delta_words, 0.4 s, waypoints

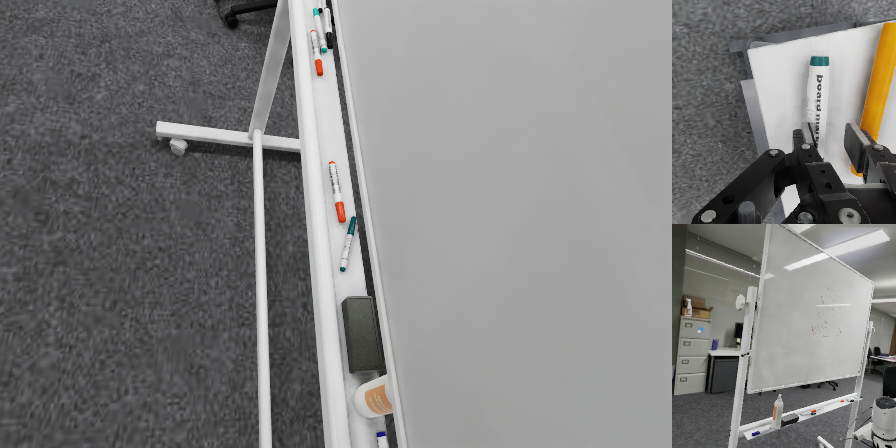R 728 675 346, 0 97 25, 6 -25 97, 30. Camera 708, 27 84 48, 95 -31 0

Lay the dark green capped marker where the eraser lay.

R down 12 near 5 tipaway 0
